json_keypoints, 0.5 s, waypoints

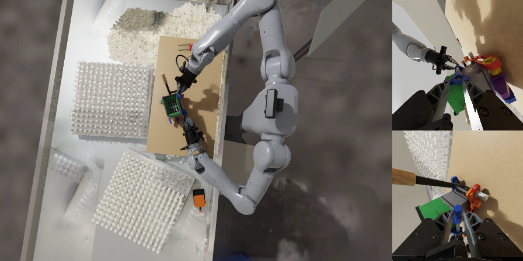R 455 -90 187, 44 64 -63, -65 -26 -71, 16. L 409 42 193, 37 -93 -3, 46 20 -87, 23. Camera 334 175 1167, 1 -7 -100, -99 -10 0
{"right": {"points": [403.2, -166.9, 263.4, 467.0, -85.6, 200.0, 443.8, -94.8, 174.7]}, "left": {"points": [365.2, 153.7, 196.1, 419.1, 46.5, 174.6, 399.6, 37.8, 211.5]}}

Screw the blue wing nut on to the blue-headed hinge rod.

{"right": {"points": [403.3, -167.0, 263.4, 462.0, -87.6, 194.4, 448.9, -92.8, 180.2]}, "left": {"points": [365.2, 154.0, 196.3, 425.7, 49.7, 161.8, 392.6, 35.0, 224.9]}}
